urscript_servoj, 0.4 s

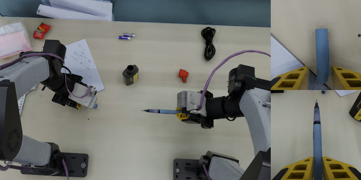R joints -11 75 38 -67 -49 -108, 163 -137 109, 0 77 -64, 100 0 -1, 10. L joints 1 94 43 -46 20 111, 210 175 15, -12 -35 -93, -94 33 0, 28. Camera 14 -15 796, 29 2 -96, 5 -100 0
servoj([-0.1976, 1.3143, 0.6665, -1.1615, -0.8504, -1.8771]) # right
rq_move(227) # right
servoj([0.0095, 1.6432, 0.7516, -0.8115, 0.3525, 1.9428]) # left
rq_move(178) # left

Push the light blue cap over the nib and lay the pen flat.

rq_move(255) # right
servoj([-0.0032, 1.6413, 0.7316, -0.7951, 0.3644, 1.9279]) # left
rq_move(255) # left
